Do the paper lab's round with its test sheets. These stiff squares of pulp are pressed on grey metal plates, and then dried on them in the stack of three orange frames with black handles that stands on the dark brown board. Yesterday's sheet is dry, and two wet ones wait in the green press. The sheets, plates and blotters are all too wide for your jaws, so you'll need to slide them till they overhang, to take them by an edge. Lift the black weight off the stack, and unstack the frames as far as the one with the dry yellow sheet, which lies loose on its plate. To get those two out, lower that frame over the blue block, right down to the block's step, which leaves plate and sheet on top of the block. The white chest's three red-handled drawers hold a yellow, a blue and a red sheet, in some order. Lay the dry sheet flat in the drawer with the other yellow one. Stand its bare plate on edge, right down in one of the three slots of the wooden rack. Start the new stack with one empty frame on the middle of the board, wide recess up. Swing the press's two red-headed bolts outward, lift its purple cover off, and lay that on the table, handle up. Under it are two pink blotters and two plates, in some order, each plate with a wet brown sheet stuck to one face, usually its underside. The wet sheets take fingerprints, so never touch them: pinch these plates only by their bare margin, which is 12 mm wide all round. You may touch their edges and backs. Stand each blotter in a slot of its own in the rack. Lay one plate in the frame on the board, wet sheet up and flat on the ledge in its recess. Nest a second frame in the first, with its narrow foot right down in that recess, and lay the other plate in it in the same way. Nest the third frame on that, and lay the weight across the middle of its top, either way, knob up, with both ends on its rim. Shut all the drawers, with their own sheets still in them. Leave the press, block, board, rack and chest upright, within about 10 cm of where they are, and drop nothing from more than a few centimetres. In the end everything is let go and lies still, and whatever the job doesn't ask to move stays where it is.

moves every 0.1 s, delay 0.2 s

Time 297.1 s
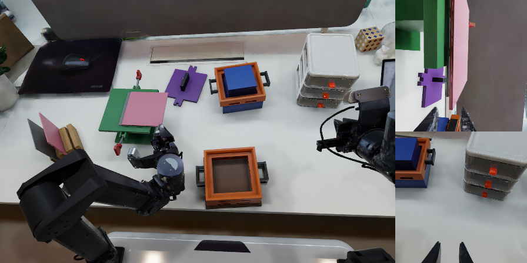C561 R570629325491557581599499512017 L461660344474512596498401511015

R499498503 L500499511
R498498503 L502499507
R498498503 L503499503
R499499503 L502499501
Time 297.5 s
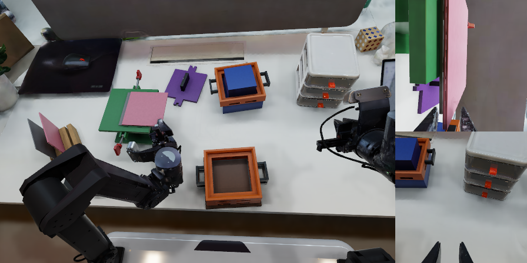C561 R570629325491557581599499512017 L460660348474512596498401511015

R499499503 L502499501
R499499503 L502499501
R499499503 L502499501
R499499502 L502499501
R499499502 L502499501
R499499502 L502499501
R499499502
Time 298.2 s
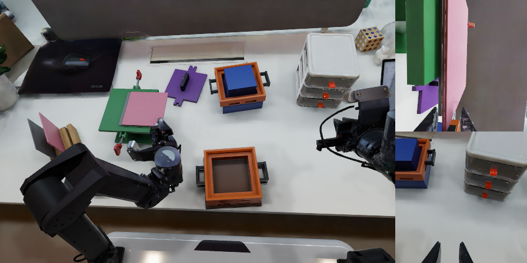C561 R570629325491557582599499512017 L461660349475512596498401511015

R499498502
R499499502
R499499502
R499499502
R500499502
R500499502
R499499502
R499499502
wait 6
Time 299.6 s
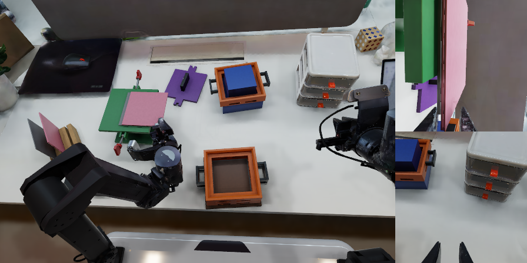C561 R570629326490557582599499512017 L461660349475512596497401511015

hold
L500500500501500500485
L500500500501500500485
L500501500500500500495
L500503499
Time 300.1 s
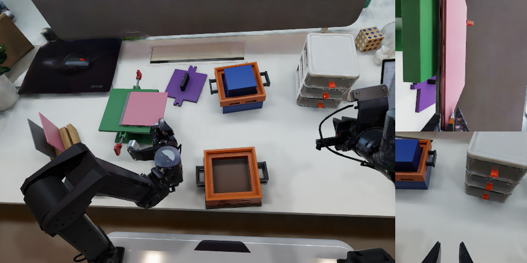C561 R569629326490557582599499512017 L461659349475511596497401510005

L500503499
L499503499
L499503499
L499504499
L499503499
L499503499
L499504499
L499504499
L500503499
L500503499
L499504499
L499504499
L499504499
L499503499
L499503499
L499504499
L499504499
L499504499
L500504499
L500504499
L499503499
L499503499
L499504499
L499504499
L500503499
L500503499
L499504499
L499498499
L499492499
L498480499499499502497
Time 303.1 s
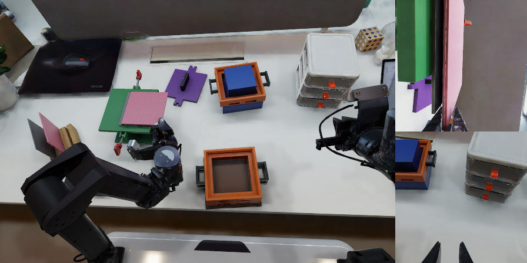C561 R569629326490557582599499512017 L461659349475510596497401510004

L497471499498499502497
L483468496490500513498
L468470494483500524498
L459476492476501531498
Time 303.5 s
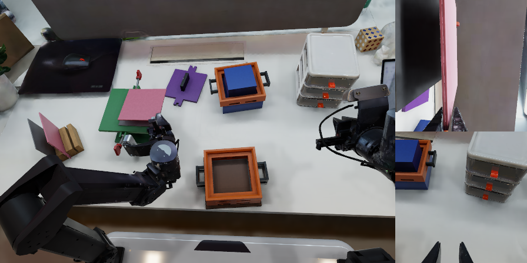C561 R569629326490557582599499512017 L460650349476511596499401511003

L460479491472503532498
L459479489469505530498
L457480488468507528498
L454484487466509524498
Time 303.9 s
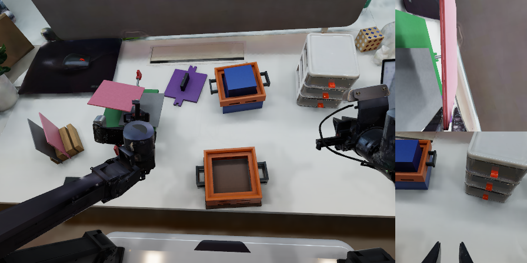C561 R569629326490557582599499512017 L445638347470526592531412535003

L454487487465510522498
L453492486464511520498
L452496485463512518498
L451504485463514515498
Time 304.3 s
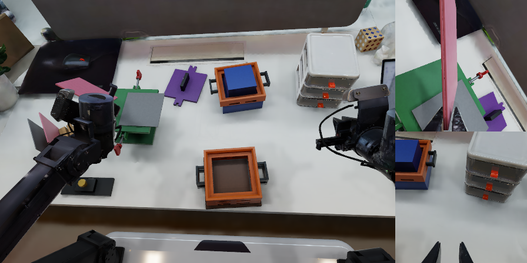C561 R569629326490557582599499512017 L430631345467547582554438557003

L451509485463515513498
L450516484464516507498
L448519484465517501498
L451522485472518494498
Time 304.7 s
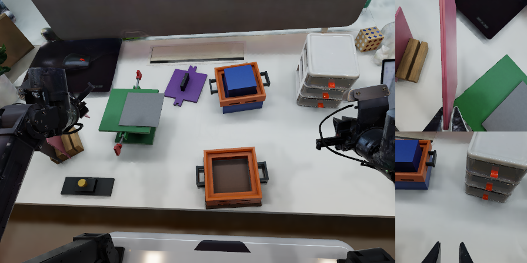C561 R569629326490557582599499512017 L410630341465572560572479567003

L456523486478518490498
L473526491487513492498
L487528496493509495498
L498521500498505497498
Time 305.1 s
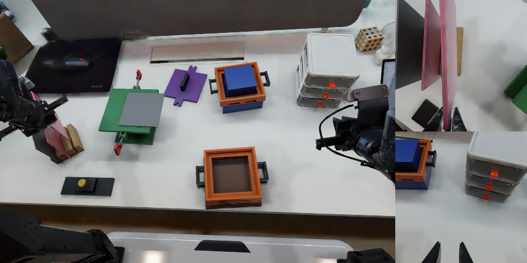C561 R569629326490557582599499512017 L388640336479592533583500555003

L498514502
L499505502
hold
L499498501
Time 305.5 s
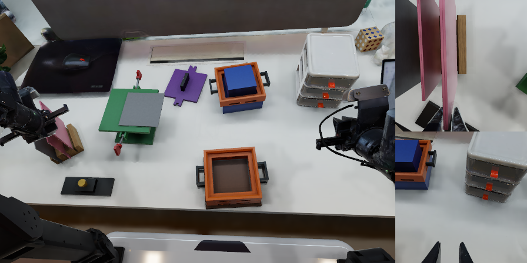C561 R569629326490557582599499512017 L386647335484594530586499550003

hold
hold
L499502500
L499505500
L500505500
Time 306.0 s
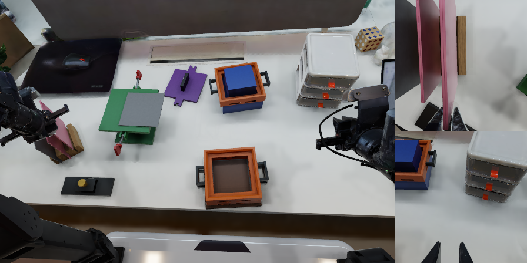C561 R569629326490557582599499512017 L386648335484594530586499550003

L500504500
L500505501
L500506501
L500505501
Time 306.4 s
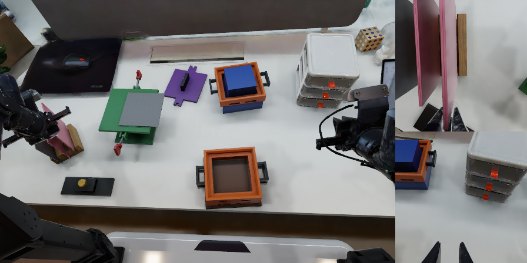C561 R569629326490557582599499512017 L386650335484594530586499550003

L500505501
L500506501
L500506501
L500505501
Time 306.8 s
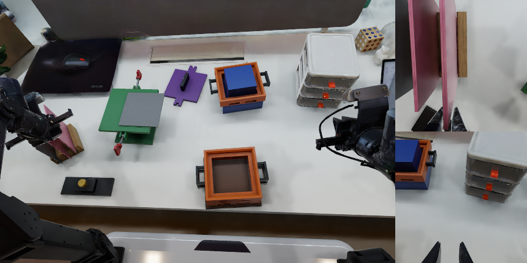C561 R569629326490557582599499512017 L386653335484594530586499550003

L500505501
L500505501
L500506501
L500505501
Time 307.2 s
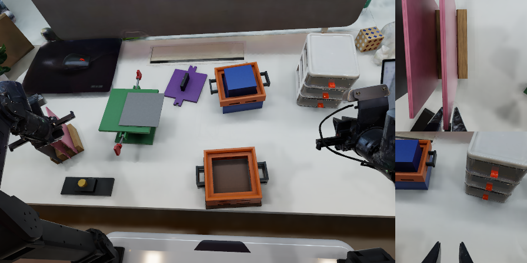C561 R569629326490557582599499512017 L386655335484594530586499550003

L500505501
L500506501
L500503501
hold
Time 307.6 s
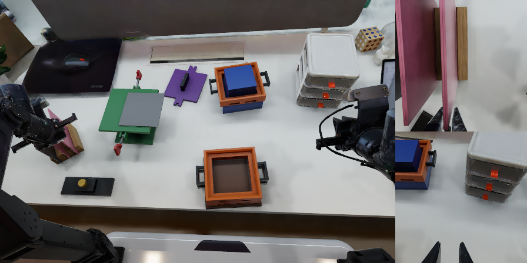C561 R569629326490557582599499512017 L386658335484594530586499550003

hold
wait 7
L500501499500500501514
L500501499500500501513
L500500499500500500510
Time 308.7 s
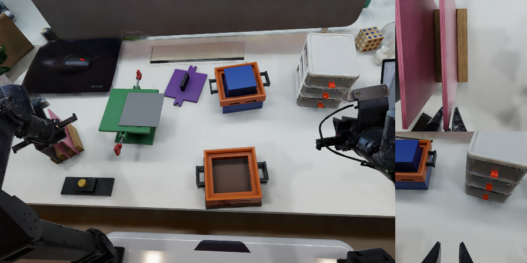C561 R569629326490557582599499512017 L386658335484594531586499550004

L499498501
L499498501
L499497501
R495501502500498499500 L500493500
R490502504501495498500 L501489499
R477504510504489495500 L502478496
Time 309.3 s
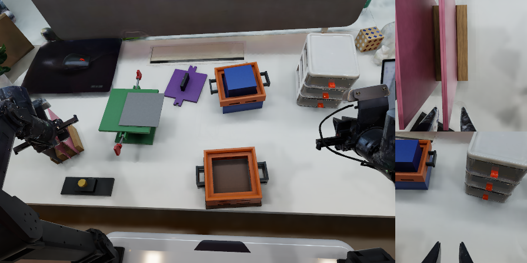C561 R569629326490557582599499513017 L386659335484594530586499550015

R468506515506483493500 L504469494
R455510522508477490500 L504468493
R446510526511472488500 L504473493
R440510527514469487500 L503482495
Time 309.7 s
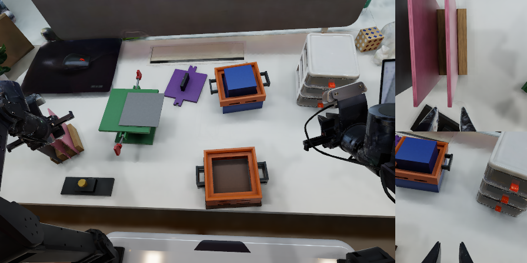C561 R562630329483555582597494524017 L387653334484594531586499550015

R439509527516469488500 L502487496
R440508526518470489500 L501492498
R441507525520471489500 L500494499
R442505523523471490500 L500496500
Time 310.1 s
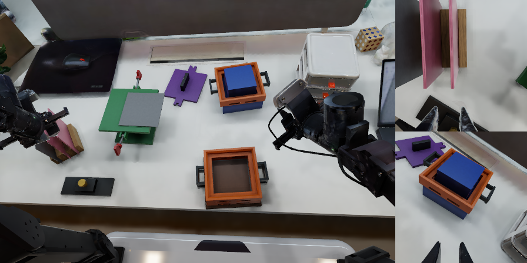C561 R541636340462549578580475555017 L388646332484594531586499550015

R444503520524471491500 L500496500
R447504516525472492500 L500496500
R448504513525473493500 L500496500
R450505509525473493500 L500496500
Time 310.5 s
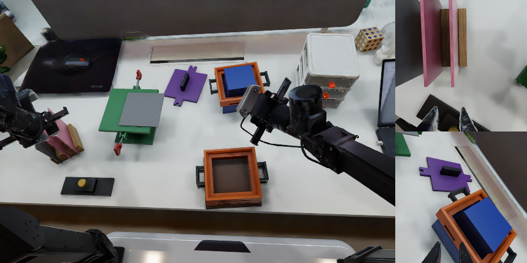C561 R518642350438538569547448571017 L388646332484594530586499550015

R452505507526473493500 L499496500
R454506504526473493500 L499497500
R455508502526473494500 L500498500
R456508500527474495500 L500498500
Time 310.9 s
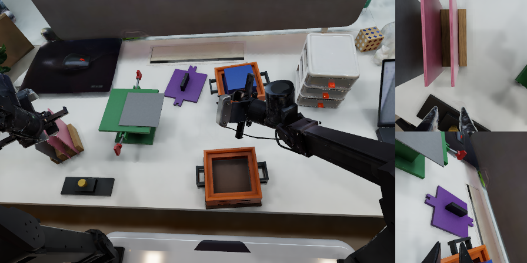C561 R500646355420527554517425563017 L388645332484594531586499550015

R457509498527474495500 L500498500
R458509497528475497500 L499498500
R460509497528476499500 L499498500
R466509497525480501500
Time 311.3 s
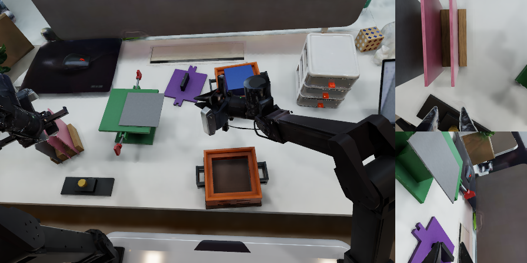C561 R484650357408519533494408538017 L388645332484594531586499550015

R471507496522483501500 L500498500
R480503496516488501500 L500498500
R487502496511491501500
R494501497505495501500
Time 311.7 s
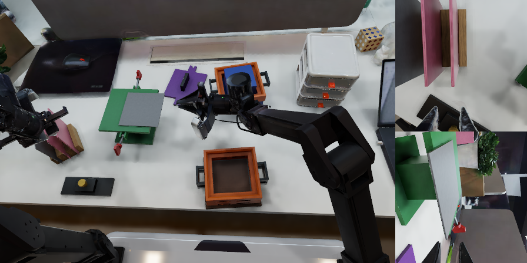C561 R473654358402513517488401510017 L388645332484594531586499550015

R498501497
R499499497
R499499497
R499499497
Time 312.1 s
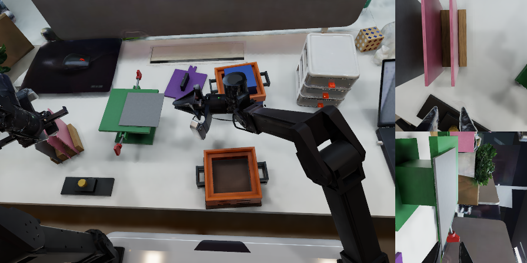C561 R470655358401511511489401500017 L388645332484594531586499550015

R499500498
R499500497
R499499497
R499500497
R499500497
R499500497
R499500497
R499500497
R499500497
R499500498
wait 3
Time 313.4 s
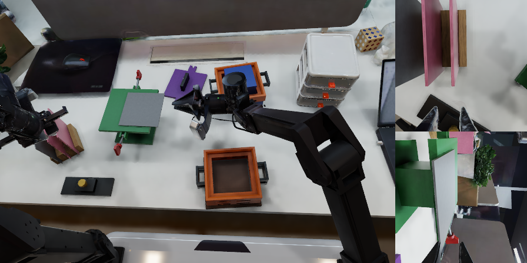C561 R469655357401511510489401500017 L388645332484594531586499550015

R497504500
R493508500
R486514501
R482516502
R482511503
R484505504
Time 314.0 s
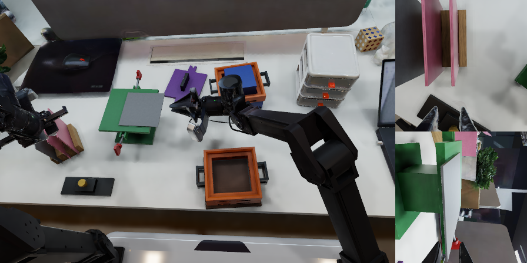C561 R467657357401511509489401500017 L388645332484594531586499550015

R485499504
R486500504
R488502503
R490503503
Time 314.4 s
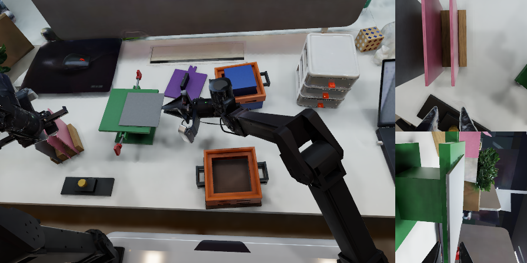C561 R460660358401511509489401498017 L388645332484594531586499550015

R495503503
R498502503
R500501503
R500501503
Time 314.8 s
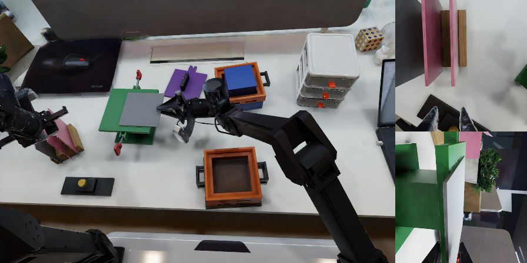C561 R456660358401511509489401499017 L388645332484594531586499550015

R500501502
R500501502
R500501502
R500501502
R500501502
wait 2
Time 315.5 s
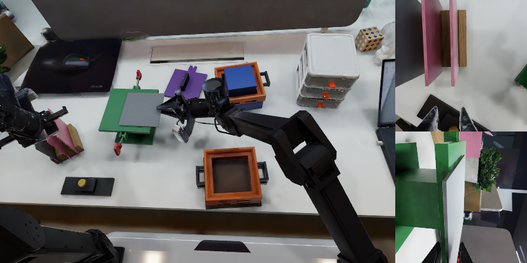C561 R456660358401511510489401499017 L388645332484594531586499550015

hold
hold
R500500500500499500482
R500500500500499500482
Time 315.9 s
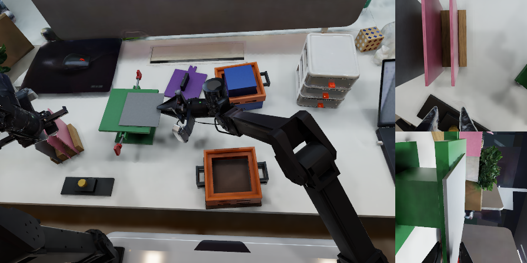C561 R456660359401511510489401500017 L388645332484594531586499550015

R501501500500499500494
R501501499
hold
hold
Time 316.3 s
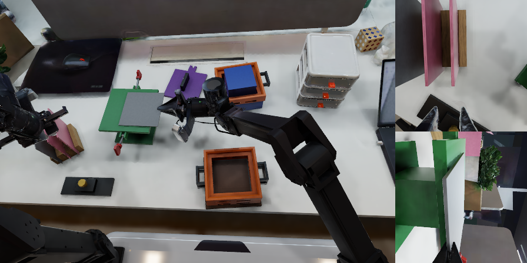C561 R456660359401511510489401500003 L388645332484594531586499550015

R501496499
R501491499
R501479499
R502468498500500500497
R510453492489502500497
R518446487479504498498
R523444484472506498498
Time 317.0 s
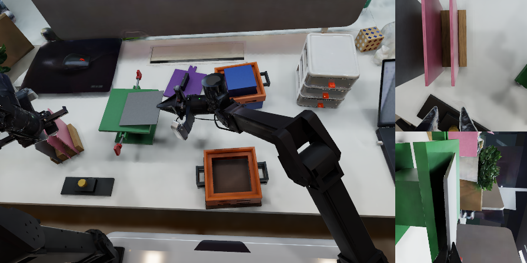C561 R457655358401513510487401504002 L388645332484594531586499550015

R525449484469508497498
R524463485467511496498
R523472485466514495498
R521480487467517495498
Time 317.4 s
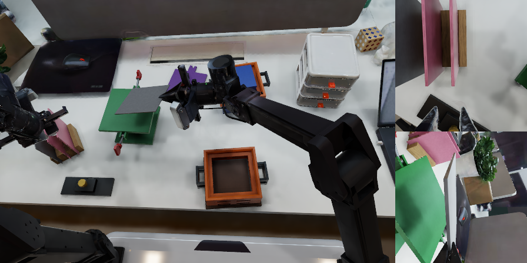C561 R464636352403520513486409538002 L388645332484594531586499550015

R520483487468519495498
R518487487469520495498
R518489488470521494498
R517493489470521494498
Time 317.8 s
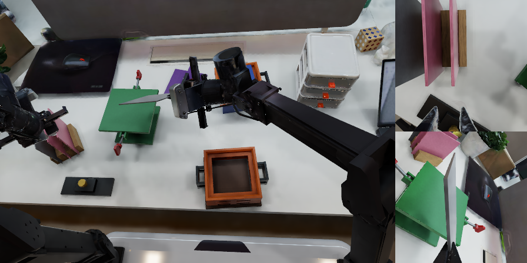C561 R472630347409534523494433574002 L388645332484594531586499550015

R517493490471522494498
R518493490474524495498
R518493489476527495498
R520493487477528496498
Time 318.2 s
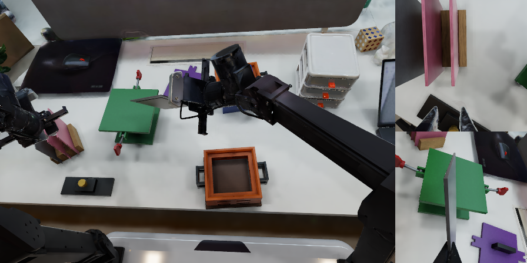C561 R478629344420552531513465593002 L388645332484594531586499550015

R521494487478529497498
R525495485476528499498
R527495483474526501498
R530495479471520506498
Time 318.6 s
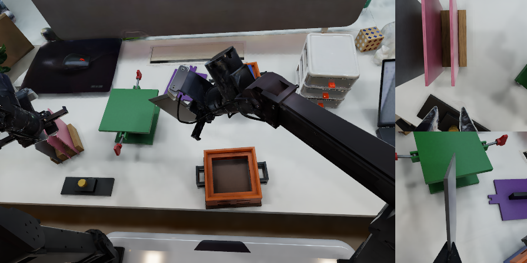C561 R485630339437568538543491590002 L388645332484594531586499550015

R532494477469515511498
R532495474470507518498
R531496471472501523498
R529497470472500525498
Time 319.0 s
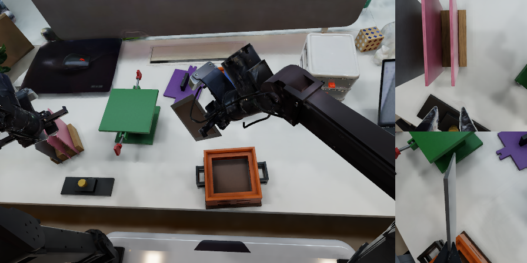C561 R497629331440575527563525573002 L388645332484594531586499550015

R526496471472501525498
R525501472471507518498
R525505473469510512498
R523508476469513505498
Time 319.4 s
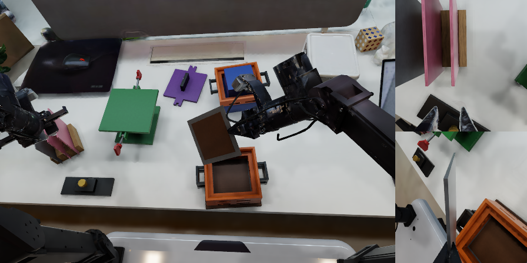C561 R510632321422563507557564552002 L388645332484594531586499550015

R522512476468515502498
R514517482476511501498
R505520487483507502498
R498514493492502503498
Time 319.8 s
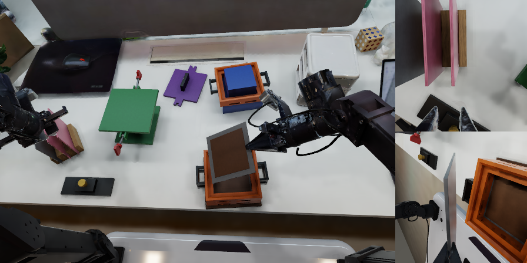C561 R519638313420560500560579513002 L388645332484594531586499550015

R496507497497500504498
R495499499500498505498
R496497498500498504498
R496495497500498504498
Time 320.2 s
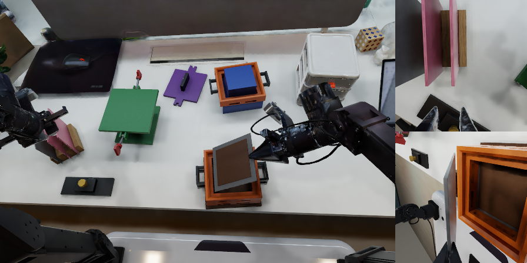C561 R520644311421561498561579501002 L388645332484594531586499550015

R496495497500498504498
R497495497500498504498
R497495497500498504498
R497495497500498504498
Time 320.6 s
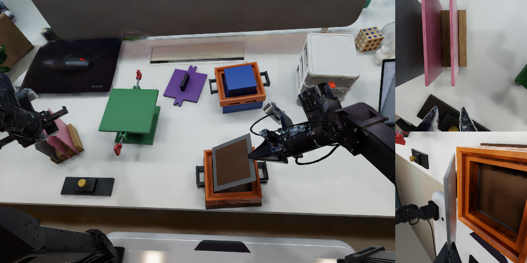C561 R520645311421561499561579502002 L388645332484594531586499550015

R497495497500498504498
R497494497500498504498
R497494497500498504498
R498495498500498503498
R498496498
R498496498
